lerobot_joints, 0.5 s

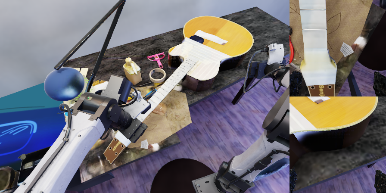R joints -53 105 72 -8 -35 -26, 370 -563 159, 83 -16 -54, -19 -98 0, 89. L joints -35 88 80 -67 7 23, 254 26 184, 15 -25 -96, -86 -50 -1, 82. Camera 7 0 717, 55 -7 -83, -28 -96 -10
{"right_j1.pos": -53.0, "right_j2.pos": 105.0, "right_j3.pos": 71.8, "right_j4.pos": -7.7, "right_j5.pos": -35.3, "right_j6.pos": -26.2, "right_grip.pos": 94, "left_j1.pos": -35.5, "left_j2.pos": 87.8, "left_j3.pos": 80.1, "left_j4.pos": -66.5, "left_j5.pos": 6.6, "left_j6.pos": 22.8, "left_grip.pos": 87}

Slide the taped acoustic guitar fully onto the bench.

{"done": true}
